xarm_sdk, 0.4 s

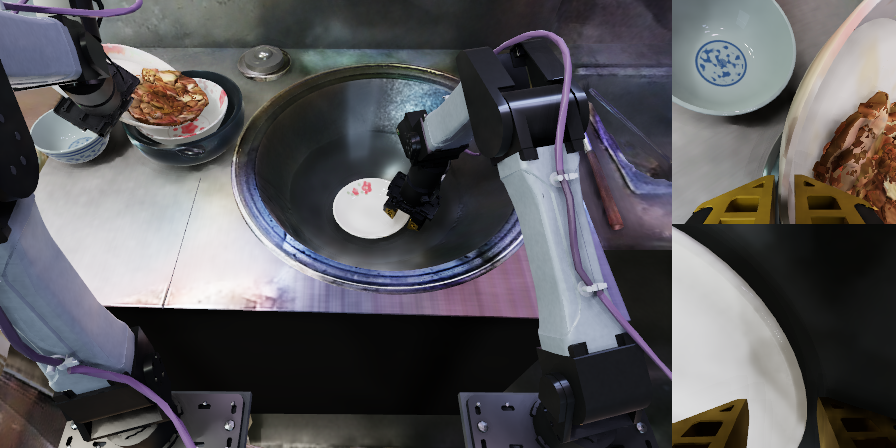R 433 -109 -164, 8 15 -99, -50 -85 -17, 30. L 431 376 120, 56 34 -76, 79 -50 36, 5. Camera -105 13 559, 59 2 -81, 1 -100 -2
right.set_servo_cartesian([433.5, -108.5, -163.8, -170.2, 0.3, -30.7])
right.set_gripper_position(270)
left.set_servo_cartesian([431.1, 376.5, 120.4, 154.6, -33.1, 71.9])
left.set_gripper_position(49)

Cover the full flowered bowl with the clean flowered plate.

right.set_servo_cartesian([435.9, -107.5, -169.0, -170.3, 0.6, -30.7])
right.set_gripper_position(0)
left.set_servo_cartesian([423.3, 384.7, 145.8, 157.1, -43.5, 71.9])
left.set_gripper_position(0)
